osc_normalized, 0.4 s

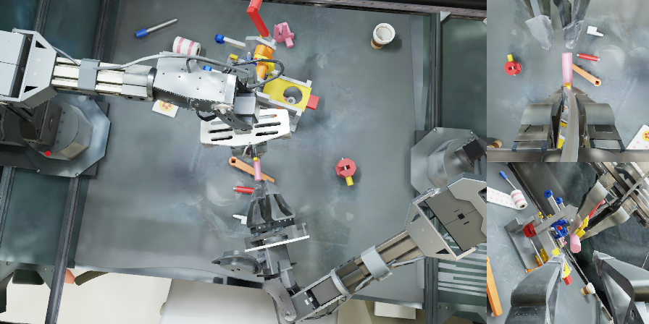R -108 -12 212, 94 33 -3, 20 -50 84, 30. L -44 8 212, -12 -23 -96, -16 96 -21, 3. Camera -196 22 919, 19 1 -98, 9 -100 1

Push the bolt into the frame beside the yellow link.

[0.049, 0.018, -0.006, -0.001, 0.000, 0.010, 0.01, 0.000, 0.000, 0.000, 0.000, 0.000, 0.000, 1.00]
